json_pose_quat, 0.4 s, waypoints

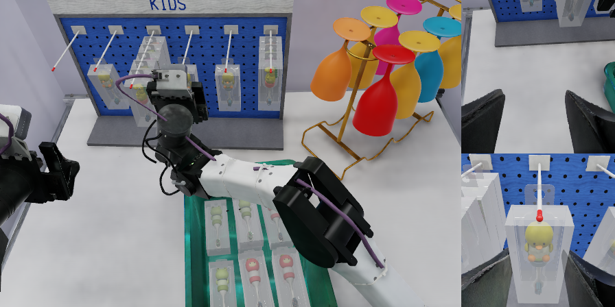R 497 128 242, 98 -5 19, -5 -100 0, 49. L 266 325 276, 96 -11 -25, -11 -99 0, 66. Camera -122 -4 751, 65 5 -76, 2 -100 -4
{"right": {"position": [0.497, 0.128, 0.242], "rotation": [0.020, 0.636, -0.015, 0.771], "gripper": 0.049}, "left": {"position": [0.266, 0.325, 0.276], "rotation": [0.036, 0.790, -0.044, 0.610], "gripper": 0.066}}

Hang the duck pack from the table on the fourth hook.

{"right": {"position": [0.500, 0.128, 0.241], "rotation": [0.020, 0.637, -0.013, 0.771], "gripper": 0.035}}
